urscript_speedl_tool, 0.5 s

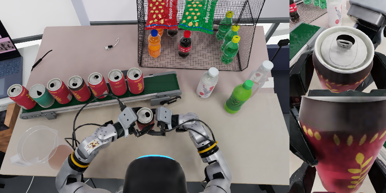R -31 736 286, -96 26 10, 9 -7 99, 66. L -24 684 284, 80 31 51, 53 3 -85, 67. Camera 853, -4 88 47, 100 4 0

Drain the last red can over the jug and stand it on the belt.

speedl(in_tool([0.001, -0.002, 0.003, 0.01, 0.01, 0.00]), a=5) # right
rq_move(0) # right
speedl(in_tool([0.000, 0.000, -0.001, 0.00, 0.01, 0.00]), a=5) # left
rq_move(99) # left
